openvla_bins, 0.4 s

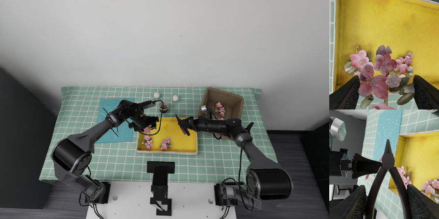R 87 66 802, -84 -1 55, 53 28 80, 46. L -79 91 865, 26 44 86, 96 -24 -17, 59. Camera 926, -1 -52 -86

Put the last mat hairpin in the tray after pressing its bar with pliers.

127 120 130 92 133 158 76 128 121 168 142 86 130 117
